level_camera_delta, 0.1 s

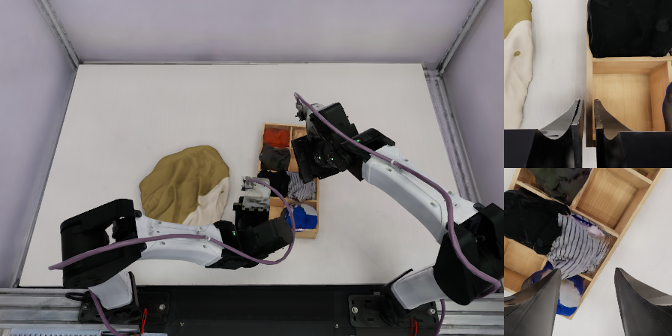R 142 815 461, -25 84 48, 92 5 39, 49. L 6 885 389, 9 45 89, 100 -1 -10, 6. Camera 947, 0 87 50, 100 0 0

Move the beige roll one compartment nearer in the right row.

R493494538510465498499 L500500500500500500494
